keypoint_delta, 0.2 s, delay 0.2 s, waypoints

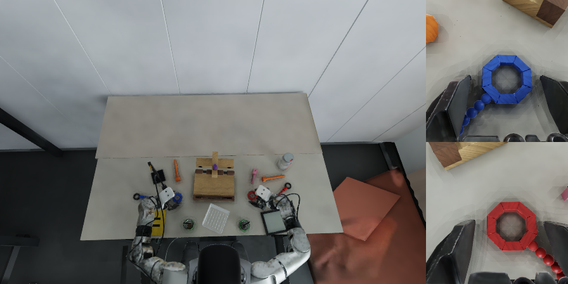R 205 1091 244, -62 70 36, 51 0 86, 61. L -169 1092 235, 61 70 37, 54 -2 -84, 61. Camera 1104, 1 90 44, 100 -1 0

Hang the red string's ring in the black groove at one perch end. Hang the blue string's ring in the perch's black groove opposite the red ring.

R499500500498501496503500504 L503500499503500501497498508
